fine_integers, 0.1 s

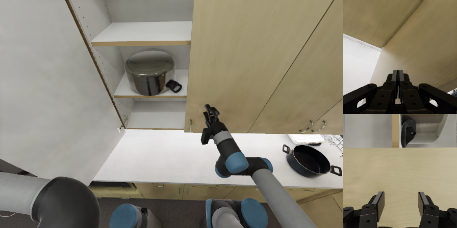R 396 -119 660, 98 19 0, 0 0 100, 45. L 127 634 634, 77 -51 -39, -19 -76 61, 1. Camera -83 62 1161, 68 0 -73, -3 -100 -2
39629,-11885,65960,11127,13502,13474,4474,12703,63443,63440,21642,1590,11436,104

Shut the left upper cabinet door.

39628,-11885,65964,11130,13501,13469,4511,13114,63298,63297,21247,1800,11345,2
